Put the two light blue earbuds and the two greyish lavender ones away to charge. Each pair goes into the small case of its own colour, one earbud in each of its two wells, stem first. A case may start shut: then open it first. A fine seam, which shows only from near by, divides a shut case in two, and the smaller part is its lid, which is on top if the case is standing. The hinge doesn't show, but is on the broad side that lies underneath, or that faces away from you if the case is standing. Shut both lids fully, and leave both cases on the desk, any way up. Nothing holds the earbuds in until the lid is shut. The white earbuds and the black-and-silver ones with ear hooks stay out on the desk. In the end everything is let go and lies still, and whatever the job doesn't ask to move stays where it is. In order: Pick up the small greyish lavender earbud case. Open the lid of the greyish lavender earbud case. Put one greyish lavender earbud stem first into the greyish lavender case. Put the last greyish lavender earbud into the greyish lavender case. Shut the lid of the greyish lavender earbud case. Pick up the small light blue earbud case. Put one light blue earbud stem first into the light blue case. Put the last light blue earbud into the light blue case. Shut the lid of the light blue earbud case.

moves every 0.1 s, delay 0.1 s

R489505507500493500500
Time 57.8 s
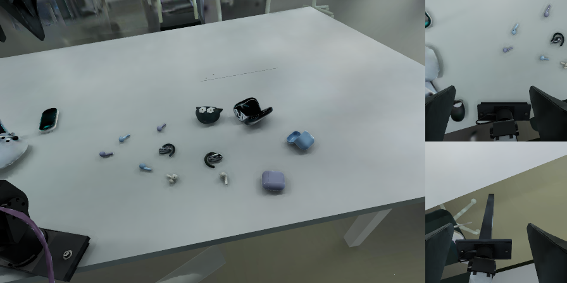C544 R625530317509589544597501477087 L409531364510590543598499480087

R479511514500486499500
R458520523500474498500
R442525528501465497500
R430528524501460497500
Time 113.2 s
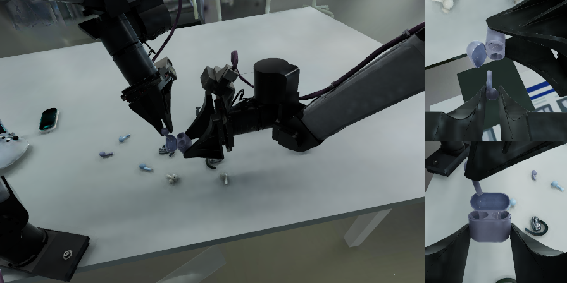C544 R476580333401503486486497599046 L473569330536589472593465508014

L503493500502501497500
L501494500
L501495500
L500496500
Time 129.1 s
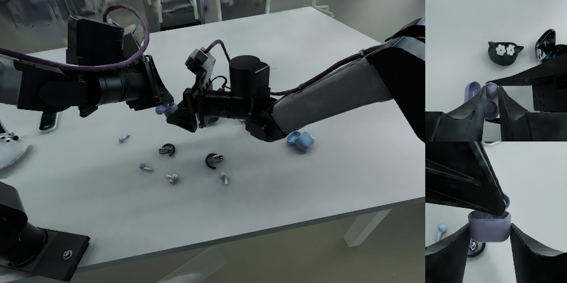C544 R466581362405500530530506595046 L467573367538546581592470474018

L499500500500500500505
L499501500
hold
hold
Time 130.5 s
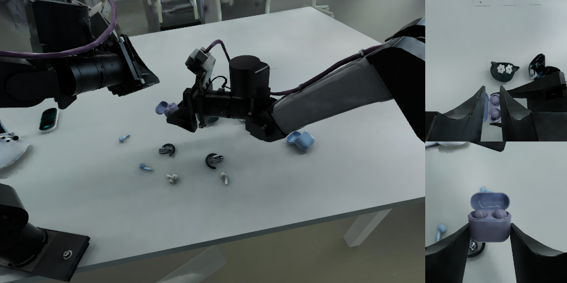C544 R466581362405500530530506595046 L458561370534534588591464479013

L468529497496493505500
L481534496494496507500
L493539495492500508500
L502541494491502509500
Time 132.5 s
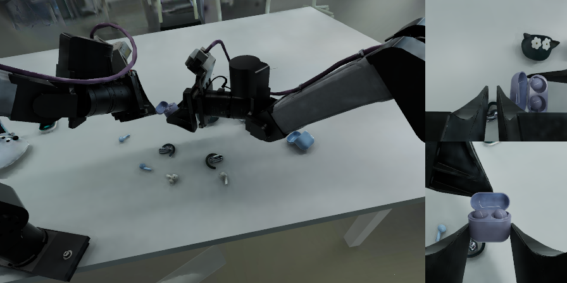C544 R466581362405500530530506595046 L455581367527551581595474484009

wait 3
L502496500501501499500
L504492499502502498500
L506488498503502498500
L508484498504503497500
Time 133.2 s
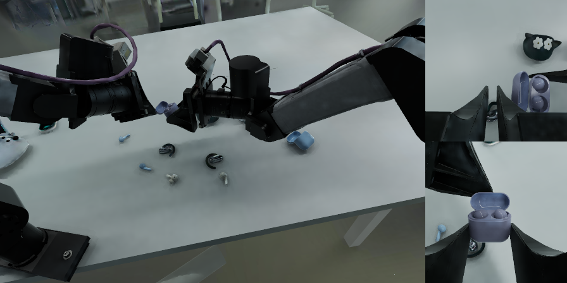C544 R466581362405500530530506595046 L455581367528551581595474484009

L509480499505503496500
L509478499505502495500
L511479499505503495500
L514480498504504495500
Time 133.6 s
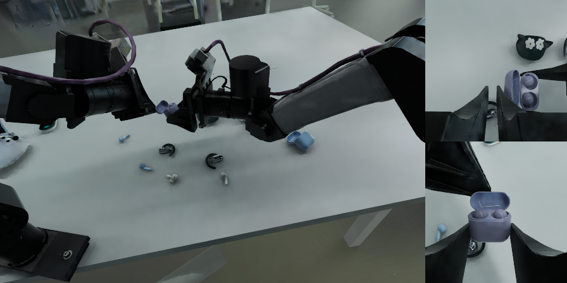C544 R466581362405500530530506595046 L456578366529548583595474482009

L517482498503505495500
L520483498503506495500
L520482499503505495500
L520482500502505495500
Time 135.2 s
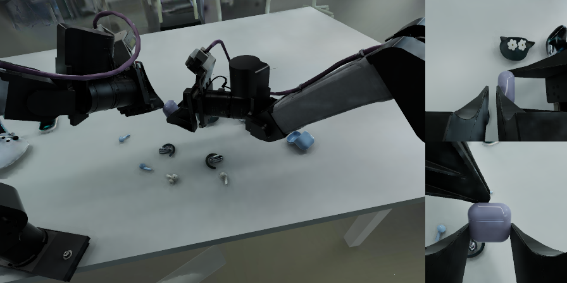C544 R466581362405500530530506595046 L462574365534546582593473476008

L504495500
L504496499
L504497499
L504497499
L504497499
L504497499
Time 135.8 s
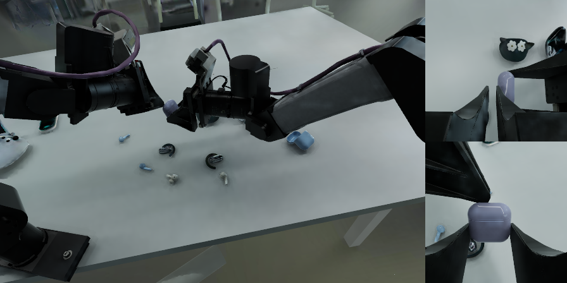C544 R467581362405500531531506595046 L462574365535545582593472476008

L504497499
L503497499
L503497499
L503498499
L503498499
L503498499
L503498499
L503498499
L503498499
L503498499
L502499499
R500502499 L502499499
R500502499 L502499499
R500502499 L502499499
R500502499 L502499499
R500502499 L500495500501501499500
R500502499 L498490501502500498500
R500502499 L494480500505499495500
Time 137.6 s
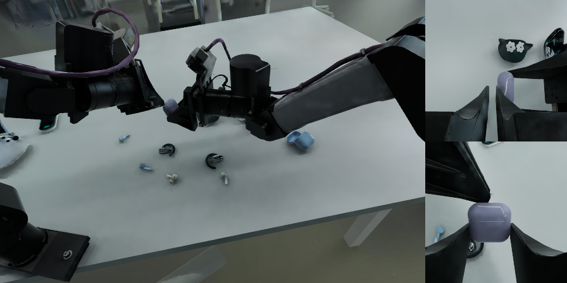C544 R467580362405500531531506595046 L462573366535545582593471476008

R500503499 L491471500508498493500
R499506498 L486468489510499491500
R500506500 L471484480509497496500
R503505503 L464506480506494502500
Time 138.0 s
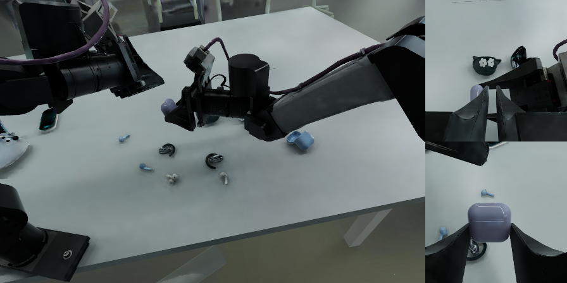C544 R465580361405499530530506595046 L465553361550524583582455464008

R504505504 L464523484503492506500
R504505504 L469536495499490510500
R504505504 L472541502496489512500
R511497505496504497490 L474543507495489513500
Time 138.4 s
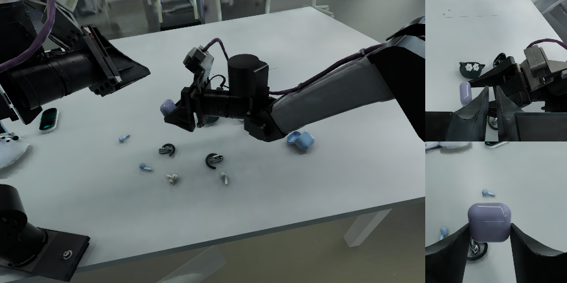C544 R465580361404500530530506595046 L462548356554515583577452459008

R518490505492507494490 L475543508495489514500
R533479505488512492490 L474543508495488514500
R544456507489517492490 L474543508496488514500
R557453505488521490490 L476536509497488512500
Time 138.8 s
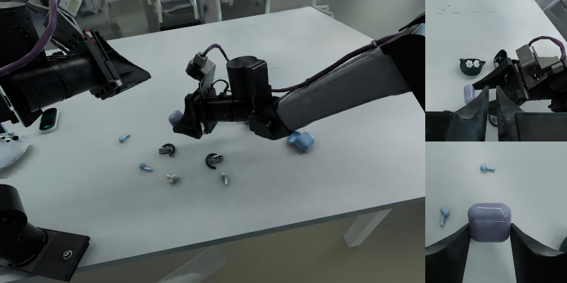C544 R473585359408520534538517591046 L462553355553519582579453460008

R565463500487523488490 L480523509499489510500
R570484492485523485490 L483512509500491507500
R572501486484523483490 L487506508501493504500
R572508481485521483490 L491503505501495502500
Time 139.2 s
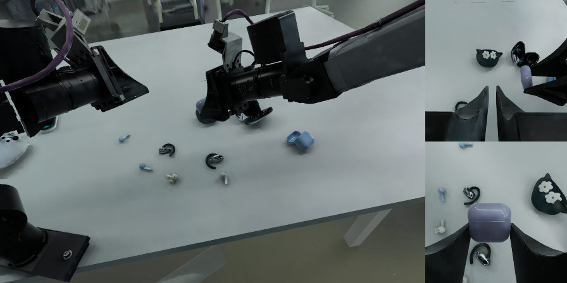C544 R494579354424545546560523577046 L458558356546524585585459466008

R571506479487520484490 L495501503501497501500
R570502476490519485490 L498499502
R568501473491518485490
R567501470491517484490
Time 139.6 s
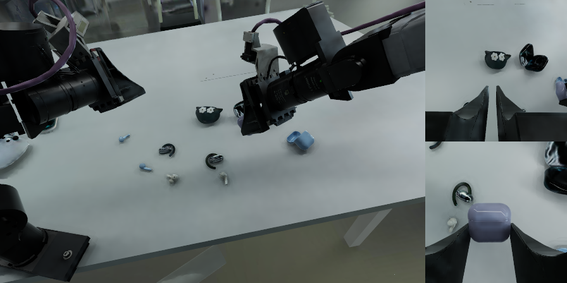C544 R517584343444568547576520561046 L456559357543524587586461468008

R566503469492516484490
R566504468493515484490
R565505466493514484490
R556513471492512485490
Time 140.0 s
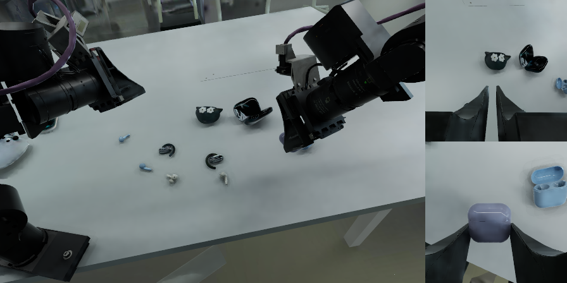C544 R537587330465584542587511549046 L456559357543524587586461468008

R546521477492510485490
R530531486491507487490
R520537492491505489490
R512539496491504490490
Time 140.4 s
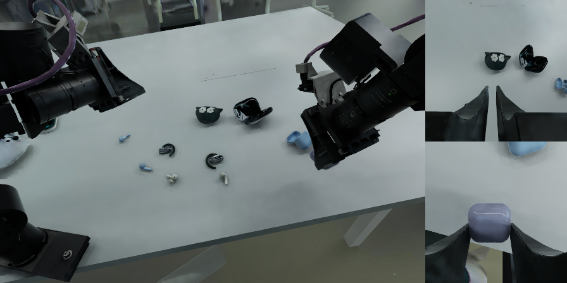C544 R547593324479591536590504543046 L456559357543524587586461468008

R511539496491503491490
R508527498494503493490
R506517501496503496490
R504509503499503497490
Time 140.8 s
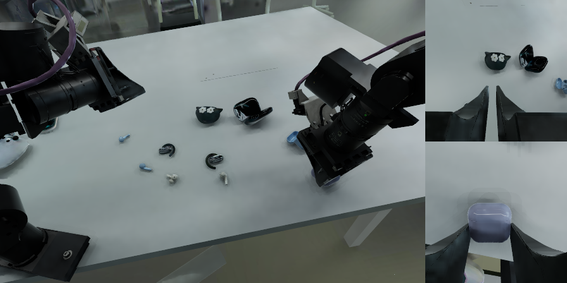C544 R549603322486595528591501542046 L456559357543524587586461468008

R503504504
R502502505
R502501505
R501501505
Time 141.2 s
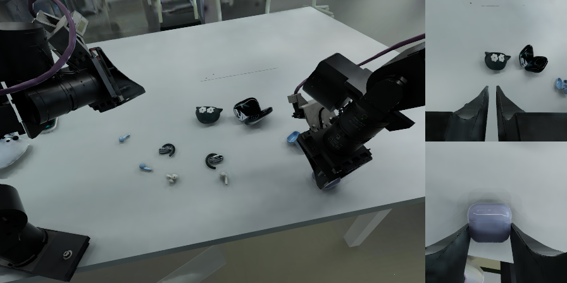C544 R549604322487595527591500541046 L456559357543524587586461468008

R501501504
R501501504
R501500503
R501500502
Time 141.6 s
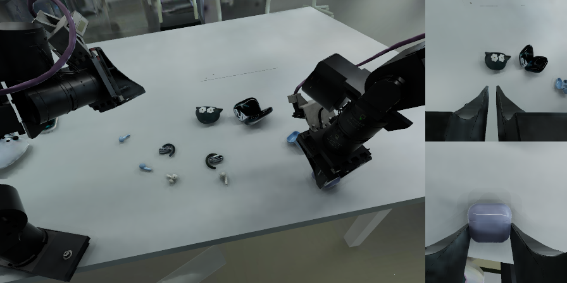C544 R549604322489595528592499540046 L456559357543524587586461468008

hold
hold
hold
hold
R500500500500500500529
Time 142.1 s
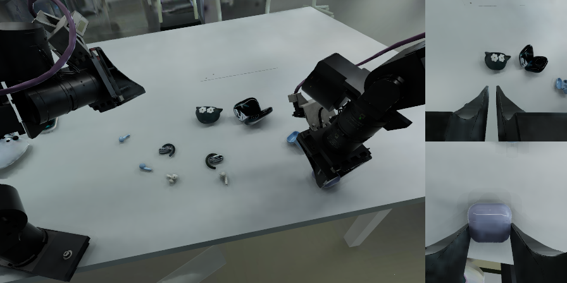C544 R549604323489595528592499540046 L456559357543524587586461468008

R500500500500500501529
R500500500500499501523
hold
hold
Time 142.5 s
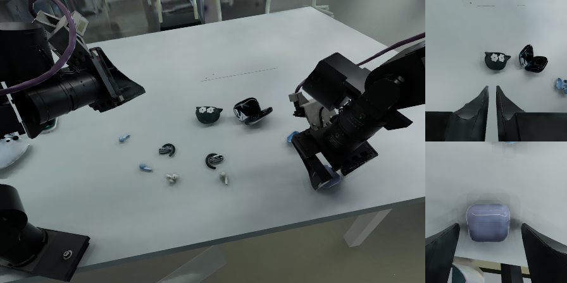C544 R550604323489595528592499539074 L456559357543524587586461468008

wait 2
R499491499502499502500 L500510499491499497500
R499482498504499504500 L499521499483497495500
R499469498508499506500 L497533496469492489509
R500458497511499508500 L498535493460488482509
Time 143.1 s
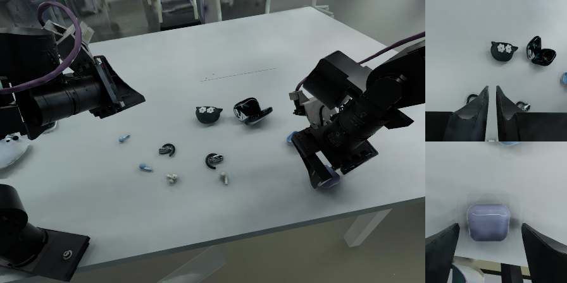C544 R549600324487594532592500539074 L453570356539541582588459479012

R496461517516490512506 L499527491456481475510
R491470537520482514506 L501520489455475472506
R493479553525473512507 L501514487456470472509
R496484556528468507500 L501510486457467473506
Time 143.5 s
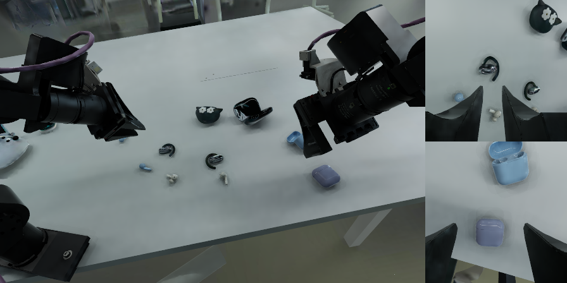C544 R546586339466578553587504549081 L447586350529575560581447526025

R498507533516473500500 L501505487458463475508
R500534507501480494500 L501502487459461477506
R498535493495487494500 L502501489460460481508
R497519493497492497500 L502502491461460485505
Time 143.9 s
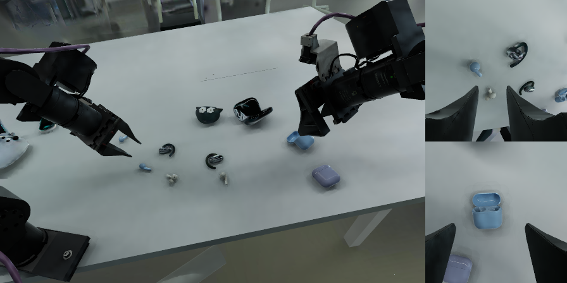C544 R546590349456571554575497566083 L443593342525593529552462576035

R498505496499496500500 L505506498471471491500
R499504496 L507509504480481496500
R499504496 L508503506490490498500
R500504496 L506497507496494498500
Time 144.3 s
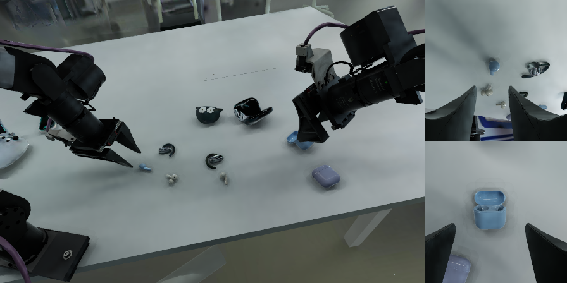C544 R545590349454571553574497567083 L442598340524597507531485594037

R500504496 L505492508500496498500
R501504496 L504492507
R501504497 L503492507
R501504497 L503493507
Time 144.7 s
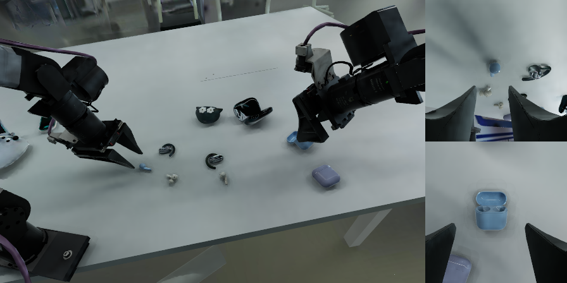C544 R545590348453571553573497568083 L443598340525597507530486594037

R501503498 L503494506
R501503498 L501497502
R501502499
hold
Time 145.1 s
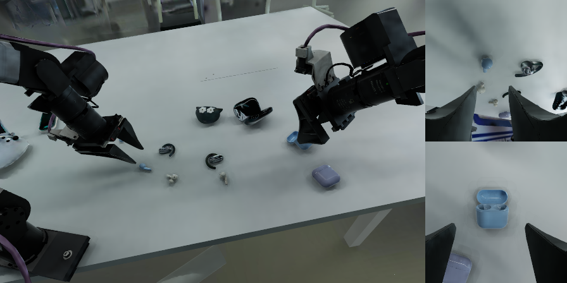C544 R545591348454572552573498568083 L444596342525596508528485595037

hold
hold
R500506502499500499500 L501506499497501501500
R499512504497501499500 L501512499494502503500
R498516504496501498500 L501517498492502504500
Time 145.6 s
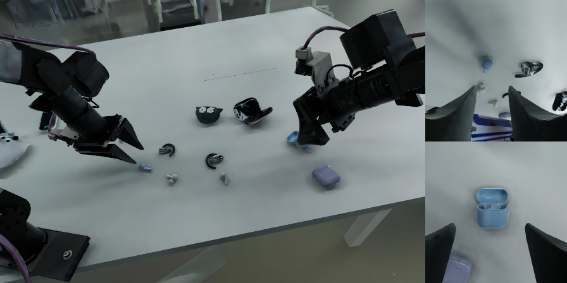C544 R545594347454573551573498568083 L444598342524597505528488595037

R497514506497501499500 L500518497492502504500
R495508509499500499500 L500516497493502503500
R494505511500500500500 L500514497494502503500
R493501513501500500500 L501512498495503502500
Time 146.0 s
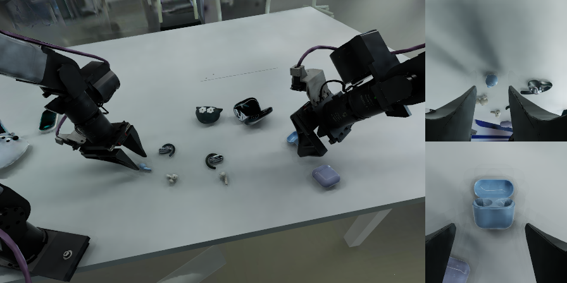C544 R546602346457578545573501568083 L444604341520598496528499596037

R492499513501500501500 L501511498496503502500
R492494513 L501507498497502501500
R493493511 L501503498
R494493509
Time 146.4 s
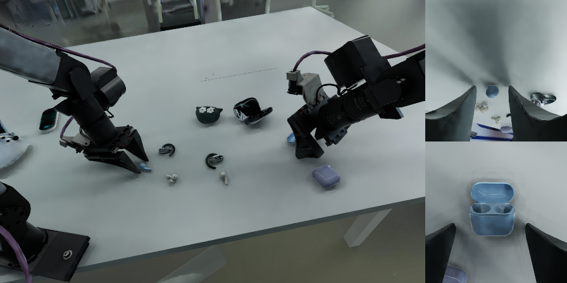C544 R546603347457578545573501568083 L444606341518598492528503596037

R494493509 L501501498
R495493509 L500501497
R495493509 L500501497
R496493507 L500502497
